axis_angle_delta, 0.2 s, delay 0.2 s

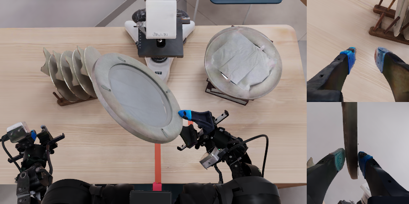R 211 -50 323, 29 77 57, 38 -64 67, 19. L 231 346 154, 78 24 -58, 39 -91 15, 26. Camera 7 3 998, 34 1 -94, -2 -100 -1

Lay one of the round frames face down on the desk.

right position: 0.6 1.4 -3.6; rotation: -0.96 -0.28 -0.03 16.2; gripper: 0.0
left position: 0.0 0.0 0.0; gripper: 2.5
